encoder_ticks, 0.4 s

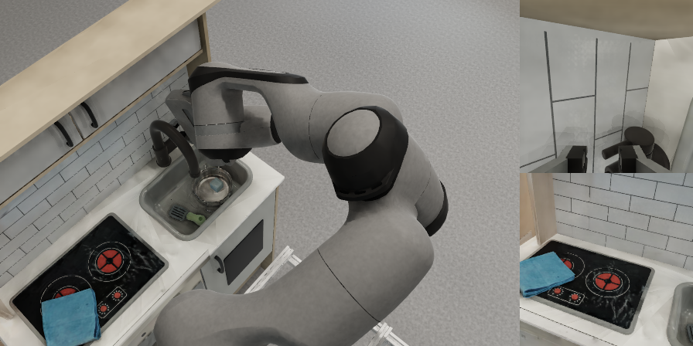R joints -104 64 64 -125 48 173 9, 492 -341 152, 82 26 -51, -52 -5 -85, 22. Camera -82 38 1052, 34 -39 -86, -76 -65 0
862,2775,2776,626,2598,4019,2152,22

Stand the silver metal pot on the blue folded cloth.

798,2595,2736,541,2515,3876,2160,22
